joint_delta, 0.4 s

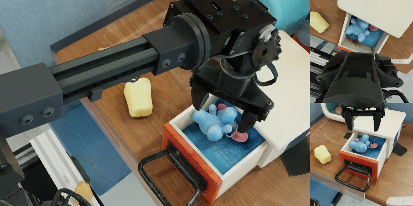R joints 0 -6 22 1 74 -28, 253 -1 157, -9 2 -100, 45 -89 -6, 49. Camera 49 -159 593, 28 42 -86, 83 -55 0

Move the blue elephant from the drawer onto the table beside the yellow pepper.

R511543513498448512500
